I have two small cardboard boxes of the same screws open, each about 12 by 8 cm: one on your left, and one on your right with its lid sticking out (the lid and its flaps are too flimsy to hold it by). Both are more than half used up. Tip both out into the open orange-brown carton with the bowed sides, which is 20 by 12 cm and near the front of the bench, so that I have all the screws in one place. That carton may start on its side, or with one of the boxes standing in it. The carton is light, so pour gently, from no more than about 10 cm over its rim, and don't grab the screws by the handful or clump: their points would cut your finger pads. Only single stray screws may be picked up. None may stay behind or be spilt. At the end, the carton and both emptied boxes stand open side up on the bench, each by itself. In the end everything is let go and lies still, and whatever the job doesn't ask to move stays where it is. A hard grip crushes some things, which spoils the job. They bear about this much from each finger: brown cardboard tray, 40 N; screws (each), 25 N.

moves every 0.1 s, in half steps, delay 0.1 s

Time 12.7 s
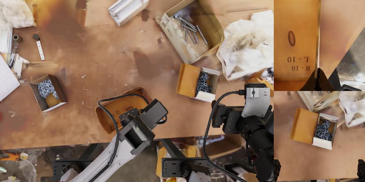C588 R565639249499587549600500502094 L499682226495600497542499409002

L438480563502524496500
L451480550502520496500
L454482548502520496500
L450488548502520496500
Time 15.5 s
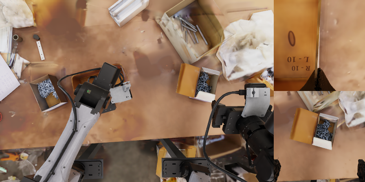C588 R565639249499587549600500502094 L474688249498600500528501404002

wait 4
L502508500
L504516502
L502520502
L502522500
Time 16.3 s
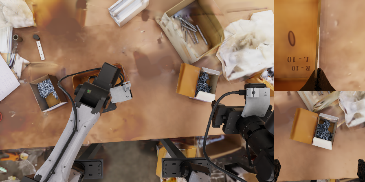C588 R565639249499587549600500502094 L474689249498600500528501404002

L500518500
L500512500
L502506502500500500530
L502502502500500500530
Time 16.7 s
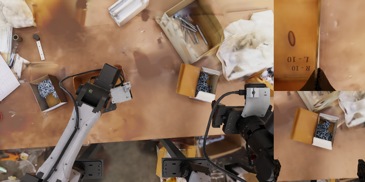C588 R565639249499587549600500502094 L474691248498600500528500404013

L502502502500500500518
hold
hold
hold
L495478488494500503500
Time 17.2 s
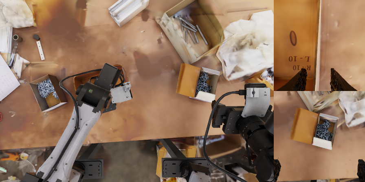C588 R565639249499587549600500502094 L474691249498600500528500404031

L488452473488500505500
L488420475490502505500
L490400477492504505500
L465414491494502503505
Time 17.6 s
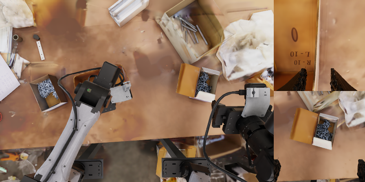C588 R565639249499587549600500502094 L474683249497600499527500404031

L440436501494500503505
L417456511492498503500
L408468516494496503500
L412478518494498501500
